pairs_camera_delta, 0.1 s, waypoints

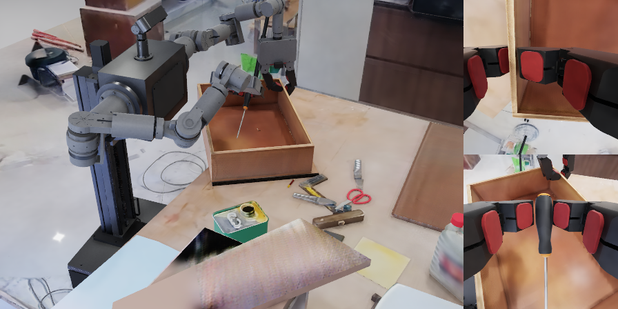R 67 -257 2148, 23 6 97, 96 16 -24, 9. L 214 -291 2490, 2 83 55, -99 11 -13, 2. Camera 1277, 0 -83 -56

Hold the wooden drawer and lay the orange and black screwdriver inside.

R: position x=+2 y=+3 z=-1 rotation rx=-0.5 ry=+0.3 rz=+0.0 grip=-8 | L: position x=-1 y=+1 z=-2 rotation rx=-0.1 ry=+0.2 rz=+1.4 grip=-2
